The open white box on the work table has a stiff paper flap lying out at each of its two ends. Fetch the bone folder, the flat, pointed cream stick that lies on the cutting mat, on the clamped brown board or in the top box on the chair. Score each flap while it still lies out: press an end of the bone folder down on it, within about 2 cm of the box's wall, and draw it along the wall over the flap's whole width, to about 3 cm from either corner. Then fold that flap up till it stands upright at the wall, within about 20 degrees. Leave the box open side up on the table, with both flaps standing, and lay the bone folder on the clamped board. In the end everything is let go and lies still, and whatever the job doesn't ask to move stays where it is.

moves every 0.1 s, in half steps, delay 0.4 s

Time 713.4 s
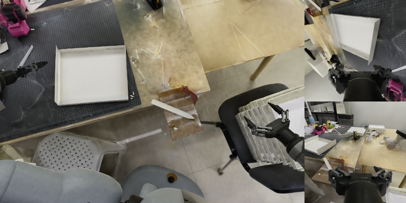C574 R596725311460550577588499547103e654671169 L396733355544567560418557496102e399613260

hold
hold
hold
hold
hold
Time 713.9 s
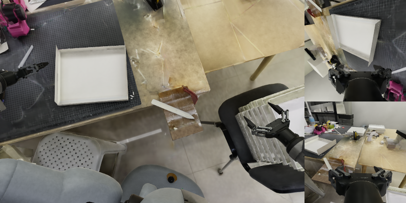C574 R596725311460550577588499547103e654671169 L397733355544567559418557496102e399613261

hold
hold
hold
hold
hold
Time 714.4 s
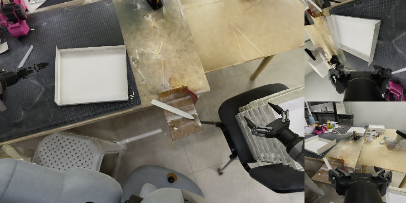C574 R596725311460550577588499547103e654671169 L397734354544568559418557496102e399613261

hold
hold
hold
hold
hold
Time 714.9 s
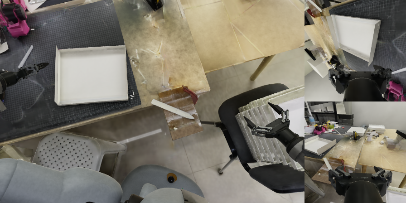C574 R596725311460550577588499547103e654671169 L397734354544568559418557496102e399613261

done
